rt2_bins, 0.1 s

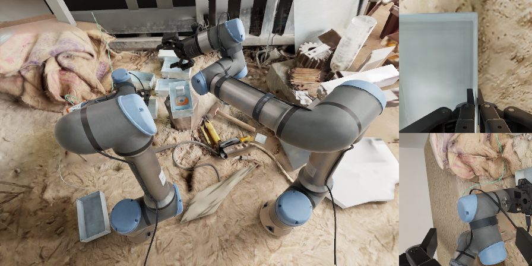R 546 151 458, 17 88 -44, -9 -43 -90, 88. L 557 354 69, 4 -1 -100, -100 -1 -4, 4. Camera -146 21 1004, 52 0 -85, -4 -100 -3

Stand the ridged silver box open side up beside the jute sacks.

0 128 128 128 128 128 128 0 128 128 125 128 128 128 255
